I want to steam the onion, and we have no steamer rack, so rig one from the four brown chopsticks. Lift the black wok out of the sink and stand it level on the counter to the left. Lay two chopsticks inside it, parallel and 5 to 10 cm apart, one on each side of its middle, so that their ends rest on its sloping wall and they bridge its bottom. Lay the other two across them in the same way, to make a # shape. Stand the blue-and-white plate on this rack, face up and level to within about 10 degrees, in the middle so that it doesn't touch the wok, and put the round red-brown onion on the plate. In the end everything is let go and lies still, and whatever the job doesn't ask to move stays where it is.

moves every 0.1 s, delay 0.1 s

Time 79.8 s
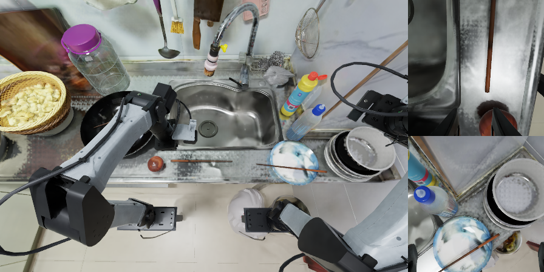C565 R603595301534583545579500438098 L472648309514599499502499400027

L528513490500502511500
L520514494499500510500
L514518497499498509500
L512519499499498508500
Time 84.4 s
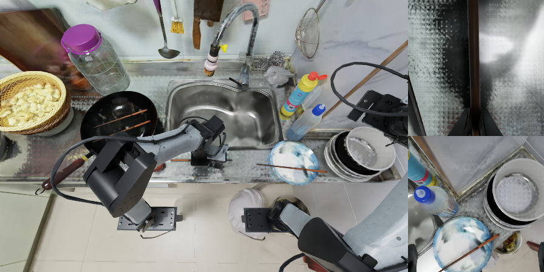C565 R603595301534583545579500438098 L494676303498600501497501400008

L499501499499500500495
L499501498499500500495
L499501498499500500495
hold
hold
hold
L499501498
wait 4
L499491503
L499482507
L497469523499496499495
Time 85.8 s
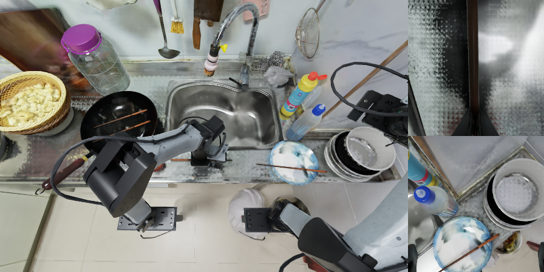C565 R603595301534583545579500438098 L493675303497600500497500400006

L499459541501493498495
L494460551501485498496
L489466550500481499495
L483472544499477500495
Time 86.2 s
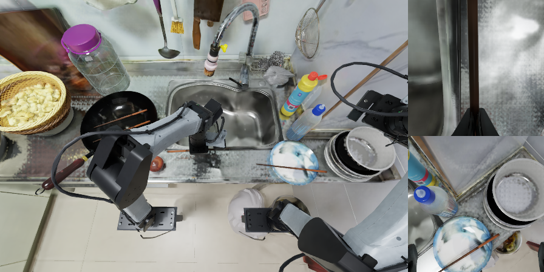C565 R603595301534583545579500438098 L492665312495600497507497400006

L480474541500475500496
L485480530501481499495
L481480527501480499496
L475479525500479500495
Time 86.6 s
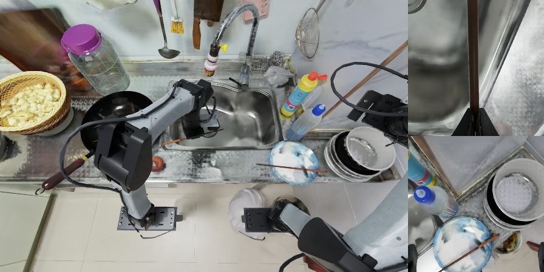C565 R603595301534583545579500438098 L486659323494600493528495404006

L479482523501482499495
L476482523502480499496
L471481520500479500495
L475483518501482499495
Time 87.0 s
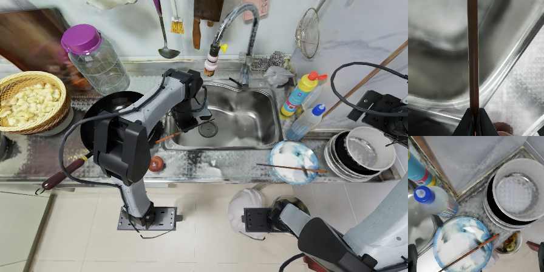C565 R603595301534583545579500438098 L479655329494599491546494411006

L472484518502480499496
L468483516501479499496
L473484515501482499496
L470485515502480499495
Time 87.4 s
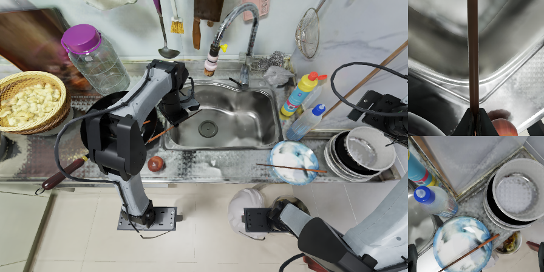C565 R603595301534583545579500438098 L469651333495599489563495423006

L467485513502479500496
L471486511502482499496
L468486511502480499496
L464486510502479500496
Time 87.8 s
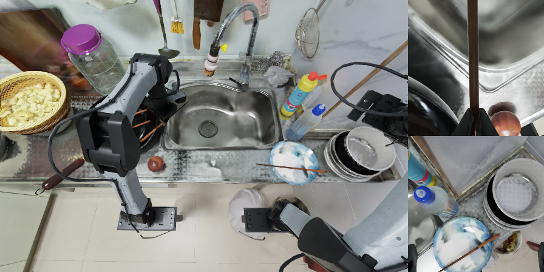C565 R603595301534583545579500438098 L460649337496599489577496436006

L470488509502482499496
L467489508503480499496
L464488507503479500496
L469489507503482500496
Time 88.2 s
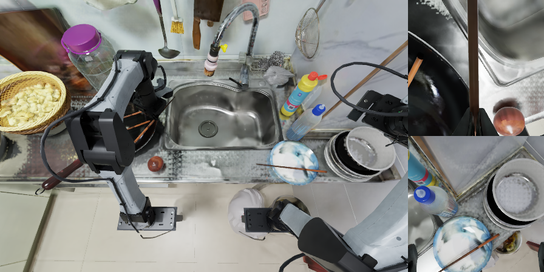C565 R603595301534583545579500438098 L450647339498599489587497452006

L466489507503480500496
L463491505503479500496
L468492505503482500495
L465493504503480500496
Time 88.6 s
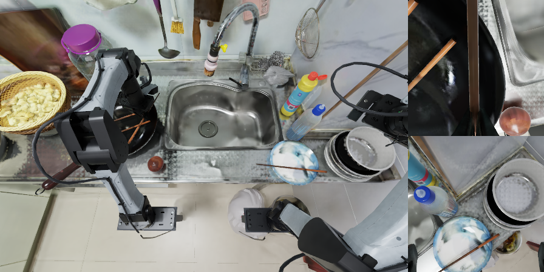C565 R603595301534583545579500438098 L439646340499599490595498470006

L462494504504479500496
L468494504504482500496
L465496502504480500496
L463498504505479501496
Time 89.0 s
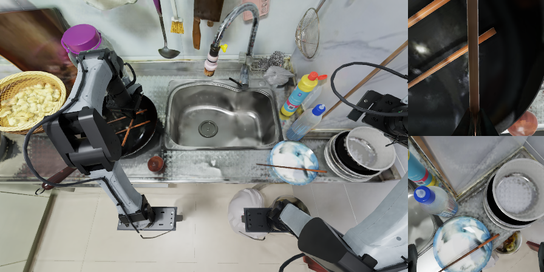C565 R603595301534583545579500438098 L429646340500599490599499489006

L468498504505482500496
L465503501504480500496
L463507500504479501496
L470506498503482500496
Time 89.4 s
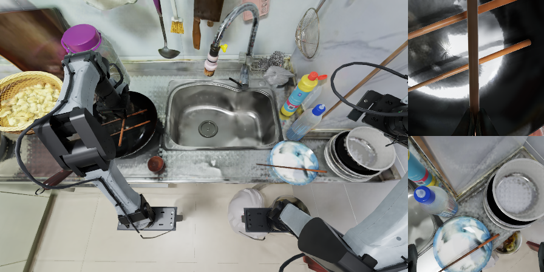C565 R603595301534583545579500438098 L419647341500600495600501508006

L470513493501482499496
L468518493501482499496
L471517493501484499496
L475519492500487499496
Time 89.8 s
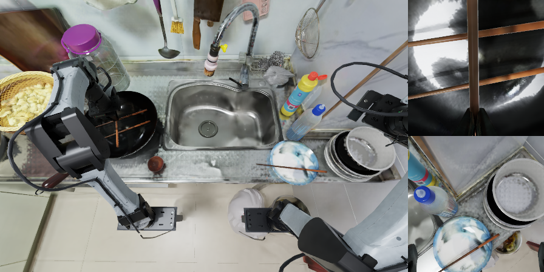C565 R603595301534583545579500438098 L409651341499600498597501526006

L480519494500491499496
L482519494500493499496
L486513494500495499496
L489511495500497499496
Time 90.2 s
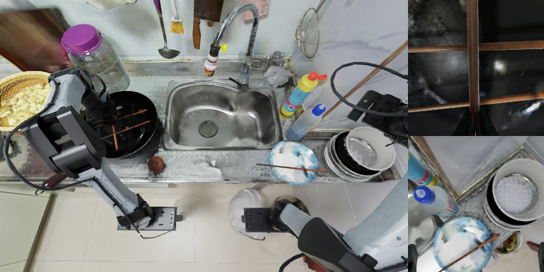C565 R603595301534583545579500438098 L403658340499600498594501534006

L491510497
L491512496
L492512495
L492508495
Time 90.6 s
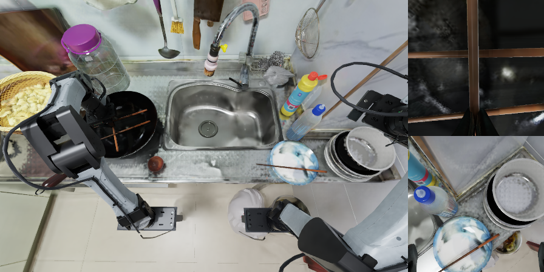C565 R603595301534583545579500438098 L402661339499600498594501535006

L493507496
L493507497
L494509497
L494508497
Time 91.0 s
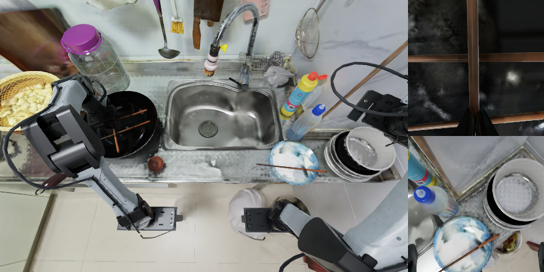C565 R603595301534583545579500438098 L401664339499600498593501536006

L495505496
L494502497
L494501497
L494500498
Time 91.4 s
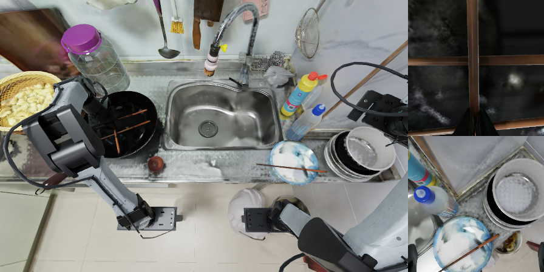C565 R603595301534583545579500438098 L401665339499600498593501536006

L494500497
L495501498
L498501499
hold
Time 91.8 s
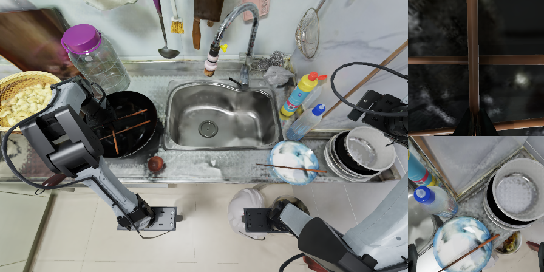C565 R603595301534583545579500438098 L399665338500600498593501536006

hold
hold
hold
L500500500500499500524
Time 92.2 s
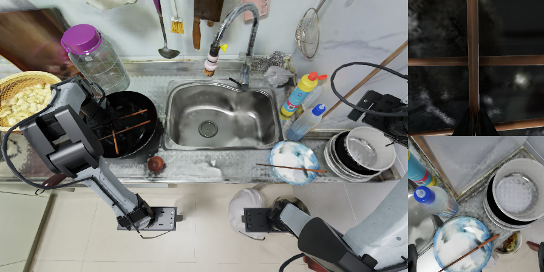C565 R603595301534583545579500438098 L400665338500600498593500536006

L500500500500500500524
L500500500500500500516
hold
hold
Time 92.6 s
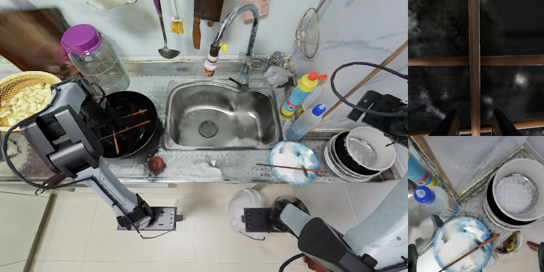C565 R603595301534583545579500438098 L400665338500600498593500536028

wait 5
L503487499
L506475499
L520462497501501501500
L531449501505503503500
L539449502507506504500
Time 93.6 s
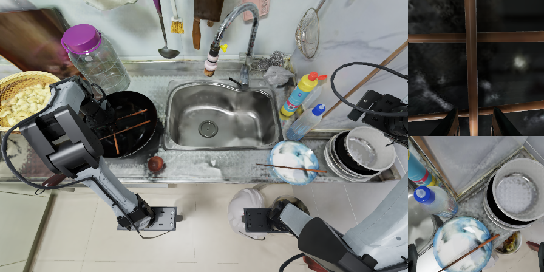C565 R603595301534583545579500438098 L402663335503600493593500536028

L544454501508509504500
L545467495506510503500
L533479493503507502500
L534482492503509502500
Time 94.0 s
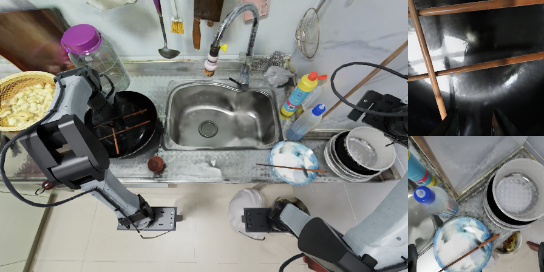C565 R603595301534583545579500438098 L415652335500600499597501526028

L537482491504512502500
L544480490504515503500
L545479491506517503500
L545482490506517503500
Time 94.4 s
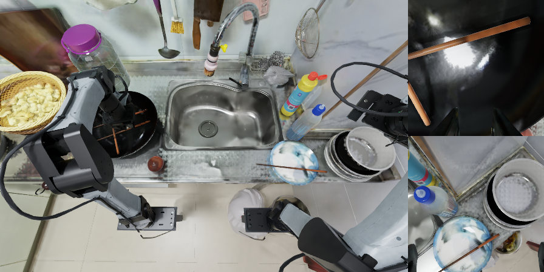C565 R603595301534583545579500438098 L427650331500600499599501514028

L543484490506517502500
L543485492506518502500
L544486492506518502500
L544487492507518502500
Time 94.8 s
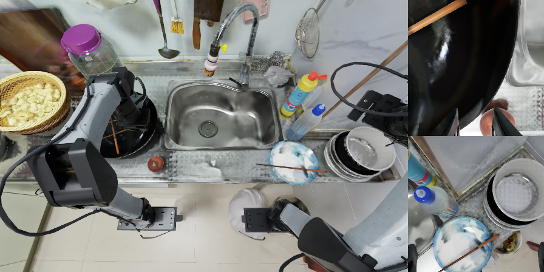C565 R603595301534583545579500438098 L442647327499600502600501495028

L544487491507517502500
L543487491507517502500
L542488491506517502500
L541489491507516501500
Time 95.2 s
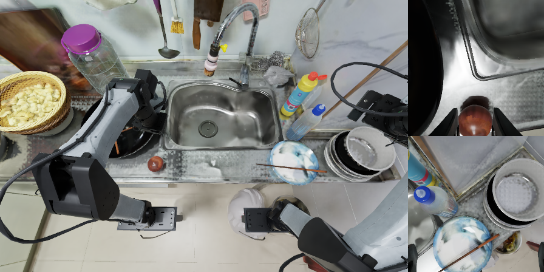C565 R603595301534583545579500438098 L457646324500600506597501475028

L541489490507516501500
L541488490507516501500
L541488490507515501500
L541489491507515500500
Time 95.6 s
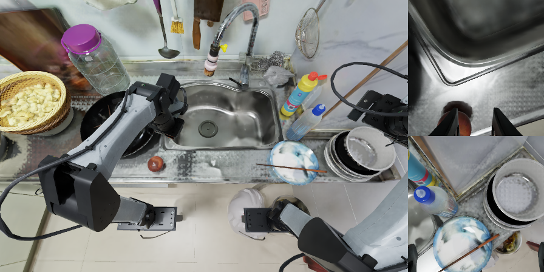C565 R603595301534583545579500438098 L471646320502600509590502457028

L541489491507515500500
L541489491507515500500
L542489492507515500500
L542489493507515499500
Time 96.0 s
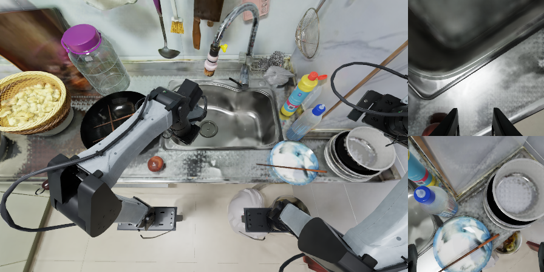C565 R603595301534583545579500438098 L484646316504599511581503441028

L544488495507515498500
L546488497507515498500
L547487497507515498500
L547487497507516498500
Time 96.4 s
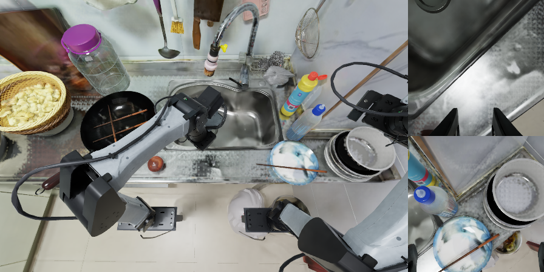C565 R603595301534583545579500438098 L498646312508599513570504428028

L547487496507517497500
L547486496508517497500
L548486495507518497500
L549486495507518497500
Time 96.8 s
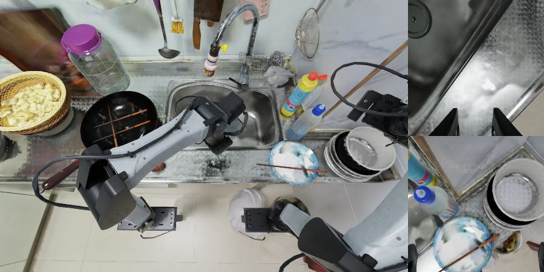C565 R603595301534583545579500438098 L512645308512598514556505417028

L549487495507518496500
L549487493506518496500
L549486492506519496500
L549486491505519495500
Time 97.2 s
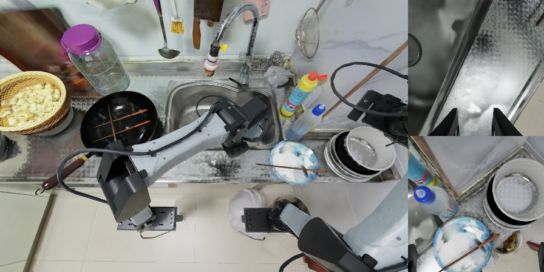C565 R603595301534583545579500438098 L526645306516598514541507409028

L549487490505519495500
L550487490504519495500
L551488489504519495500
L551490487503520495500
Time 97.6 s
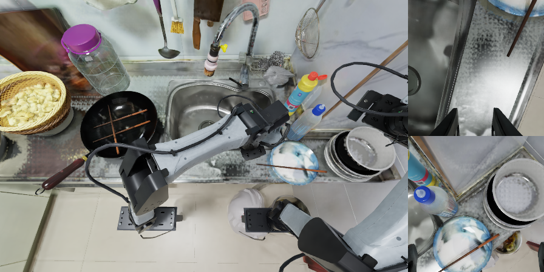C565 R603595301534583545579500438098 L540645304522597514524509403028

L549491485503520495500
L548492484502520495500
L547494483502519496500
L548497483502518496500
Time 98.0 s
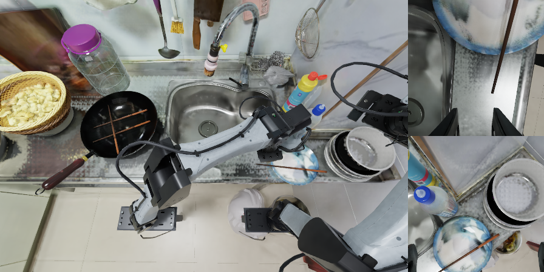C565 R603595301534583545579500438098 L554645301527596511507510401028

L546498483502516496500
L535497485501513496500
L529498487501509497500
L525498488501507497500
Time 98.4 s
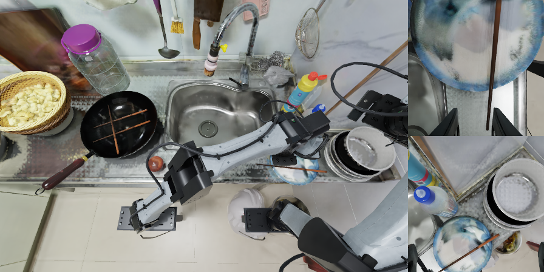C565 R603595301535583545579500438098 L566648298530595508494510401028

L524500488501505497500
L521501487500505498500
L518498488500504498500
L516496490501504497500
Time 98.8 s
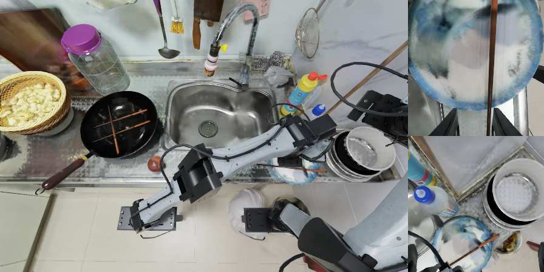C565 R603595301535583545579500438098 L572652296531595507490510401028

L515495490501503497500
L515494489501503497500
L515495490501503497500
L514496489501503498500
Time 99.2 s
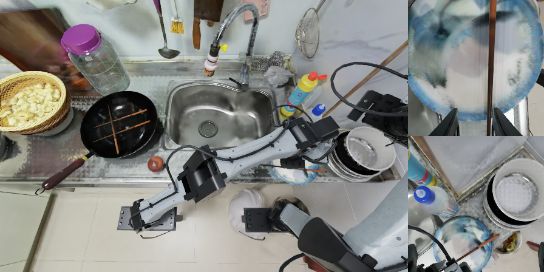C565 R603595301535583545579500438098 L574653296531595506489510401028

L512494490501503498500
L509493490501503498500
L507491491501502498500
L506491491501502498500
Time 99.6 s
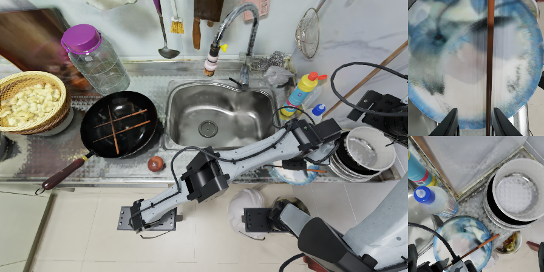C565 R603595301535583545579500438098 L576654295531595506489510401028

L507490492501502498500
L506491492501502498500
L506492493
L503496496
L502496499
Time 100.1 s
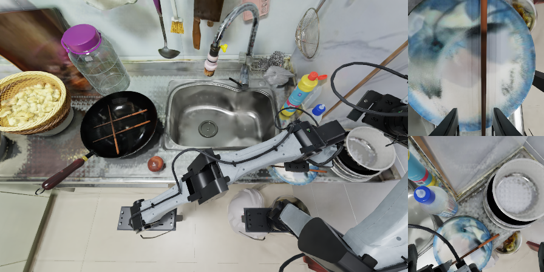C565 R603595301535583545579500438098 L577653293533594506487511401028

hold
hold
hold
L504514500
L508525499
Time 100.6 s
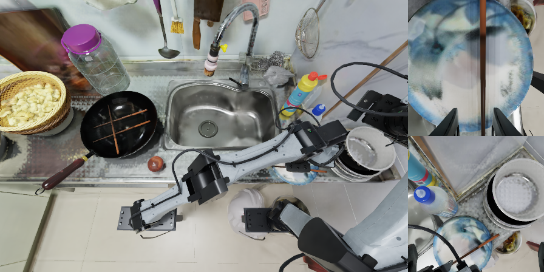C565 R603595301535583545579500438098 L578652293534594506487511402028

L507531498
L501538495498500504500
L499536496498500504500
L499531497499500504500
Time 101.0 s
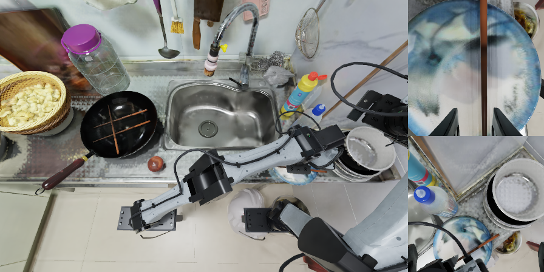C565 R603595301535583545579500438098 L581658293536593507486512402028

L498527497499499503500
L498524497
L497521497499499503500
L497517499
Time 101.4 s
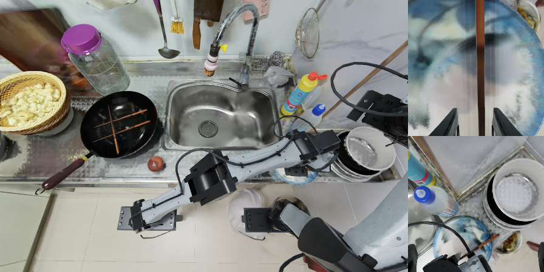C565 R603595301535583545579500438098 L582663292535593506486512402028

L497518499
L496521499
L495522498499499503500
L495519499499499503500
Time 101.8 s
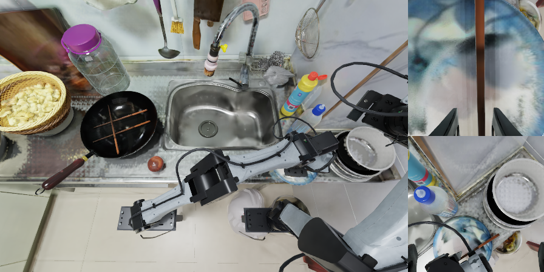C565 R603595301535583545579500438098 L582665292536593506486512402028

L495516498499499503500
L495513499
L495513499
L496513499
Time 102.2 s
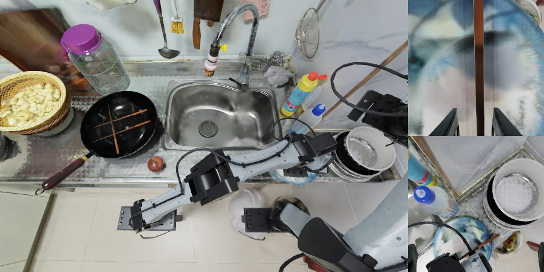C565 R603595301535583545579500438098 L582667292535593506486512402028

L496512499
L496509499
L498506499
L499503500
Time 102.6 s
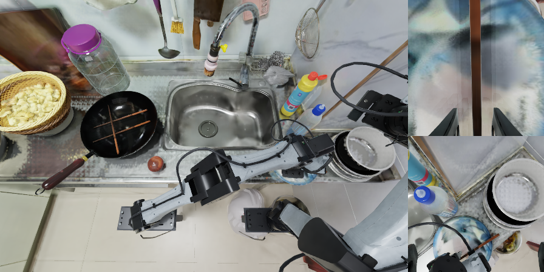C565 R603595301535583545579500438098 L581669292533594506486511402028

hold
hold
L500500500500500500472
L500500500500500500472
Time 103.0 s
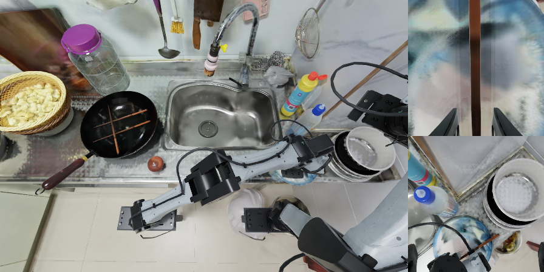C565 R603595301535583545579500438098 L581670292533594506486511402019

L500500500500500500492
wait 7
L497486501
L493473502
L478459507500497499496
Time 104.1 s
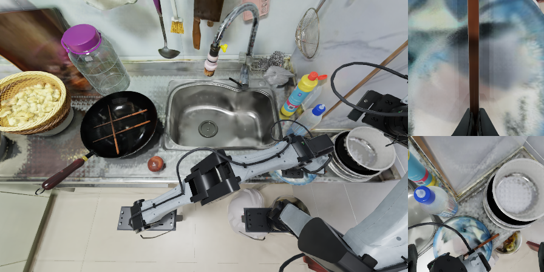C565 R603595301535583545579500438098 L581670292532594505486510402006

L467446514501494497496
L459444516501490496496
L459444524502486494496
L459452526502483494496
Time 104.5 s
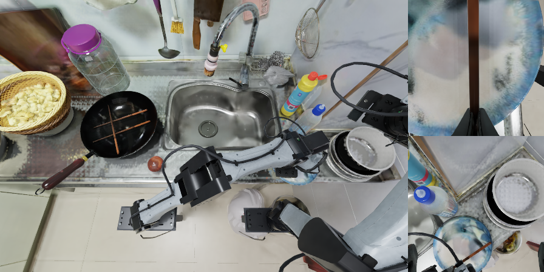C565 R603595301535583545579500438098 L570663292529596505490508401006

L471464520502487495496
L470470519501486496496
L466471519501484497496
L459469522501482497496
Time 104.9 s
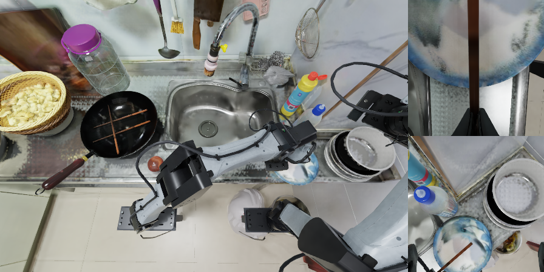C565 R603595301535583545579500438098 L560657296528596508503507400006

L457466525502480496496
L456467524502480496496
L457470523502480496496
L457473522502480497496
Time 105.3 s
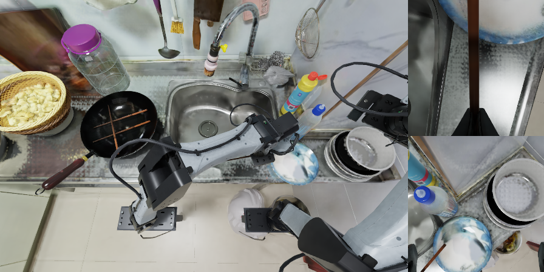C565 R603595301535583545579500438098 L547654302524596512521507402006

L456474522502480497496
L455475521502480498496
L454475521502480498496
L453476520501480499496
